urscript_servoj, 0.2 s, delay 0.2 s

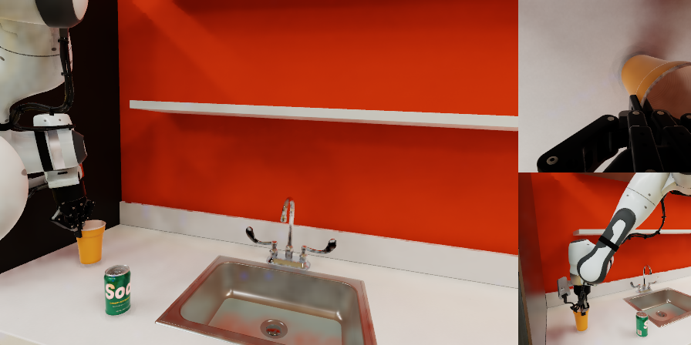R joints 26 28 10 -116 -21 149 139, 520 358 111, 18 0 -98, 98 0 18, 5. Camera -91 -347 437, 95 26 -15, 27 -96 5
servoj([0.4558, 0.4916, 0.1700, -2.0255, -0.3748, 2.5952, 2.4294])
rq_move(241)

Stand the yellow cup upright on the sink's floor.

servoj([0.3140, 0.2580, 0.1779, -2.2178, -0.2671, 2.5717, 2.2151])
rq_move(255)
